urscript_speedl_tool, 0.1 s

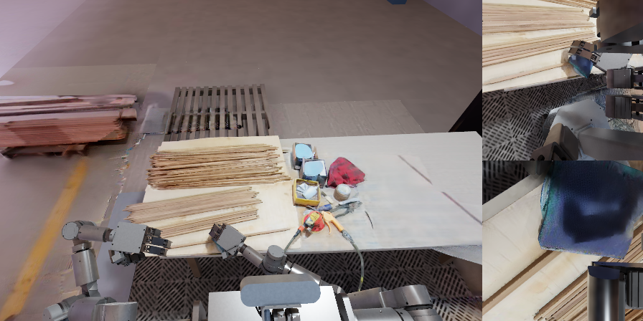R -74 1209 551, 8 96 27, 41 21 -89, 121, tips -60 -29 152, -101 -167 146, -76 -186 143, -6 -90 63. L -341 945 390, 9 100 3, 95 -9 31, 46, tips -57 82 129, -63 133 123, -41 159 128, -11 105 33. Camera 1239, -1 74 67, 100 1 0

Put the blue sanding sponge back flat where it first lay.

speedl(in_tool([-0.003, 0.003, -0.002, 0.00, -0.04, -0.07]), a=5) # right
rq_move(52) # right
set_thumb([0.020, -0.047, -0.012]) # right
set_index([0.014, 0.020, 0.003]) # right
set_middle([0.049, 0.074, 0.010]) # right
set_ring([0.000, 0.000, 0.000]) # right
speedl(in_tool([0.000, 0.000, 0.000, 0.00, 0.00, 0.00]), a=5) # left
rq_move(159) # left
set_thumb([0.000, 0.000, 0.000]) # left
set_index([0.000, 0.000, 0.000]) # left
set_middle([0.000, 0.000, 0.000]) # left
set_ring([0.000, 0.000, 0.000]) # left
